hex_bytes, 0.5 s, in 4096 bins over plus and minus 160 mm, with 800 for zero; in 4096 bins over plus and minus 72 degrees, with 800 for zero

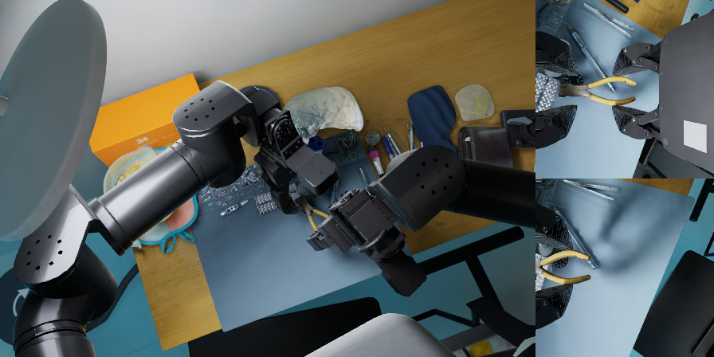R 112 897 153, -12 98 13, -74 0 -67, 44. L 68 891 201, 30 89 -34, -75 0 -67, 37. Camera 960, 0 96 27, 100 0 0

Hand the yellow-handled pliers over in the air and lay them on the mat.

800800800800800800FFF8047FD81E7FC800809FFF
